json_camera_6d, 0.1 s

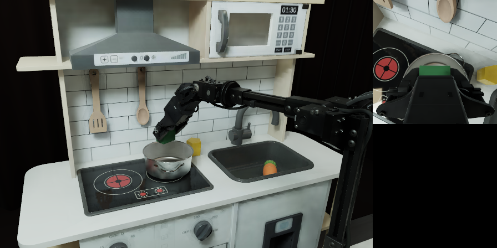R -46 19 726, -48 55 68, 69 -25 68, 38. Camera 497, 2 -93 -36
{"arm": {"position": [-0.046, 0.019, 0.726], "rotation": [-0.548, -0.796, 0.258, 0.685, -0.250, 0.684], "gripper": 0.038}}

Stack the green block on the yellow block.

{"arm": {"position": [-0.031, 0.009, 0.744], "rotation": [-0.535, -0.798, 0.278, 0.702, -0.237, 0.672], "gripper": 0.000}}
